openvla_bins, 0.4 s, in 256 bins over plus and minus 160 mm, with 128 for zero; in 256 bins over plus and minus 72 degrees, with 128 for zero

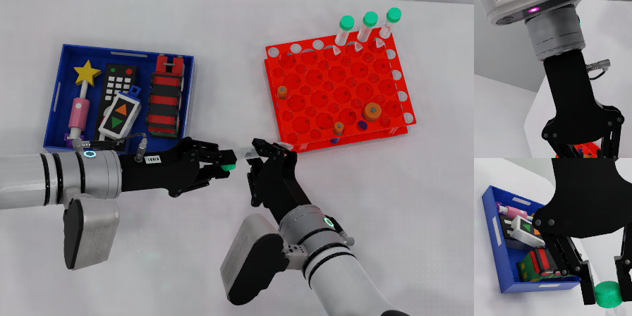R 27 -7 804, -34 -60 72, 39 -79 -48, 16. L -18 8 762, 88 -7 46, -32 64 70, 20. Camera 932, 0 -27 -96

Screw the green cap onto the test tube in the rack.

128 128 128 128 128 128 0 132 126 130 126 127 128 0
